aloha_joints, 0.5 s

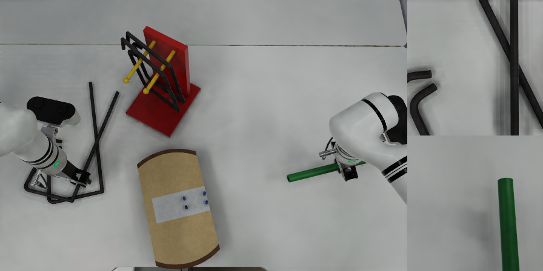R joints 42 97 -111 -63 -145 -89 284, 378 -319 62, 6 -24 -97, -97 -24 0, 18. L joints -48 -89 135 47 101 66 -181, 351 281 25, -5 -6 -100, -27 -96 7, 18. Camera 156 -1 864, 34 -1 -94, 0 -100 1
[-0.835, -1.556, 2.354, 0.814, 1.764, 1.158, -3.166, 0.29, 0.734, 1.701, -1.939, -1.096, -2.526, -1.552, 4.965, 0.28]

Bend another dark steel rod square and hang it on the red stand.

[-0.835, -1.573, 2.355, 0.786, 1.764, 1.145, -3.150, 0.25, 0.734, 1.701, -1.939, -1.096, -2.526, -1.552, 4.965, 0.00]
